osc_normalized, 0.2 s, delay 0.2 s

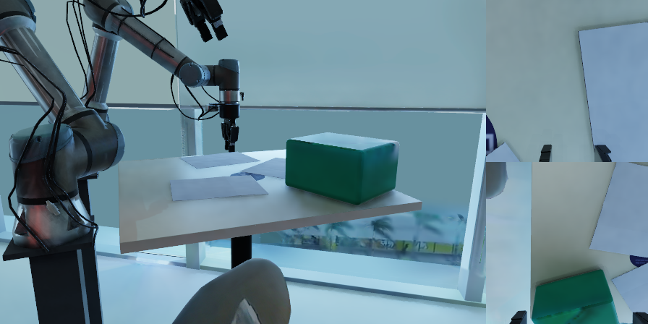R 373 -299 415, 48 7 -87, -7 100 5, 88. L 555 153 73, 0 0 -100, 1 100 0, 40. Camera 131 -1109 331, 34 91 -23, 94 -35 0

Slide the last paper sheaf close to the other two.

[0.000, 0.000, 0.000, 0.000, 0.000, 0.000, -1.00, -0.001, 0.003, -0.005, -0.010, -0.009, -0.001, 0.09]
